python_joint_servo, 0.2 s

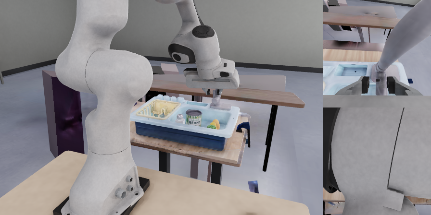R joints -6 9 -5 -141 89 178 -56, 475 -177 156, 49 -8 -87, 0 -100 9, 31. Camera -474 -352 467, 85 36 -37, 39 -92 -1
arm.servo_j([-0.110, 0.155, -0.079, -2.462, 1.560, 3.115, -0.973])
arm.gripper.move(0.031)

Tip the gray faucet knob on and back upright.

arm.servo_j([-0.110, 0.142, -0.079, -2.472, 1.562, 3.116, -0.976])
arm.gripper.move(0.033)
